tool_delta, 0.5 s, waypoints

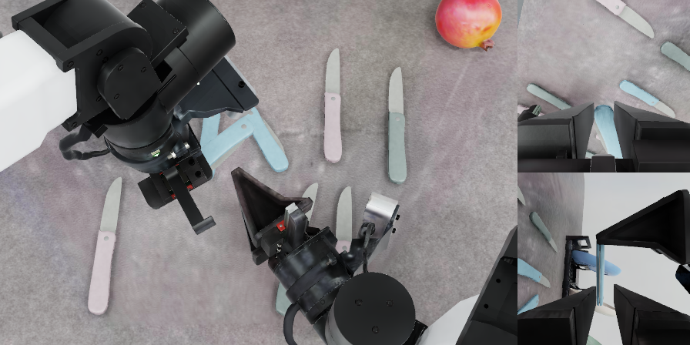R -5 591 255, -58 0 82, -1 -100 0, 17. L -67 586 261, 12 99 10, -48 -3 88, 19. Camera 723, 2 91 41, 100 -2 0

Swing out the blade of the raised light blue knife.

R503497509501499502500 L497503499504499511481
